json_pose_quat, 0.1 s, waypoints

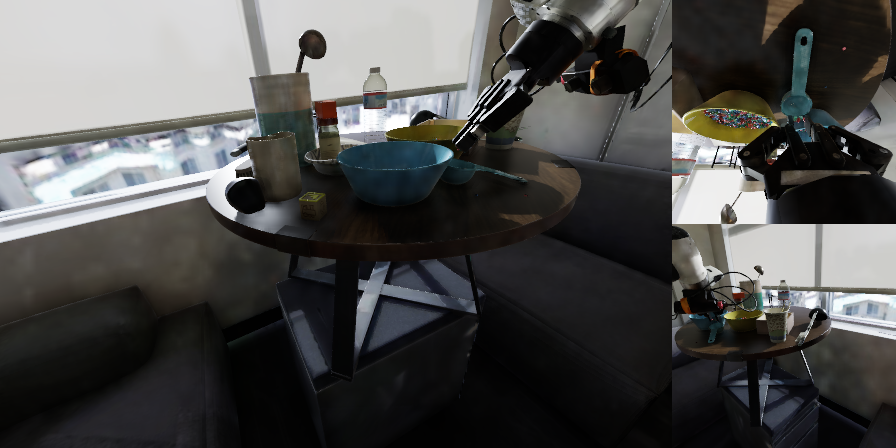R 460 42 71, 43 41 -81, -68 73 1, 26. Camera 218 463 171, 74 -48 -47, -58 -81 -7
{"arm": {"position": [0.460, 0.042, 0.071], "rotation": [0.288, -0.346, 0.885, 0.119], "gripper": 0.026}}

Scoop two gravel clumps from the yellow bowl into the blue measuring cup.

{"arm": {"position": [0.460, 0.043, 0.074], "rotation": [0.291, -0.348, 0.884, 0.117], "gripper": 0.000}}
